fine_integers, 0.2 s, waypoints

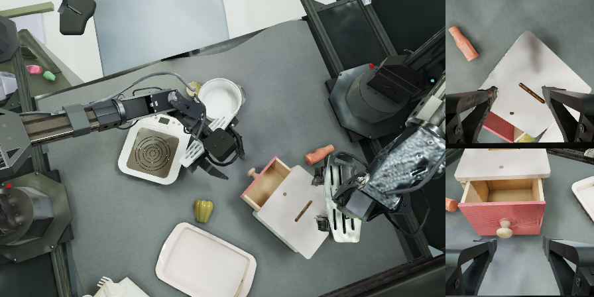R 60 48 100, 66 40 -63, 49 -87 -4, 51. L 192 190 147, 1 -2 -100, 94 -34 2, 58. Camera 150 -3 756, -21 6 -98, 33 95 -1
5969,4793,10042,-25521,-6452,-11961,5136,19238,18991,14652,25545,17901,-55,5822

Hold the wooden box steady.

5982,6205,8696,-25715,-6603,-11967,5052,19051,19173,13446,25842,17811,-40,5670
